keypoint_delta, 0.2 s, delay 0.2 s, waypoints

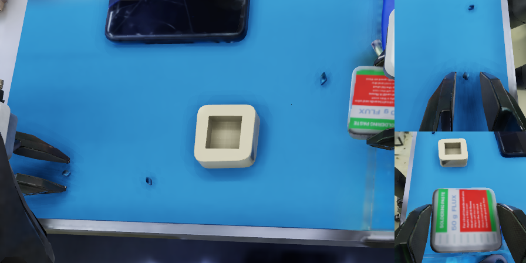R -25 629 266, -80 58 14, 17 0 98, 60. L -338 697 256, 71 70 -8, -11 0 -99, 23. Camera 708, -25 90 37, 96 27 0

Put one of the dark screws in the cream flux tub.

R500499499507501542493501462 L498505497506498526500498480
